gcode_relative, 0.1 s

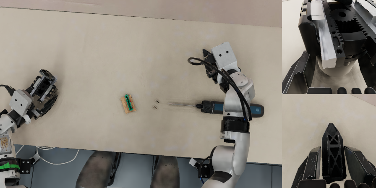R 435 -173 44, 58 38 -72, 56 -83 1, 31. L 283 278 27, 79 -51 -34, -53 -85 3, 52. Camera 127 -15 1010, 19 3 -98, 15 -99 0

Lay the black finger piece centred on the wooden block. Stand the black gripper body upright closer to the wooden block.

T1 G91 G1 X0.2 Y0.4 Z0.2 A0.0 B0.0 C0.0 S0.1
T2 G91 G1 X-0.3 Y0.2 Z-0.5 A0.1 B0.2 C0.0 S10.9
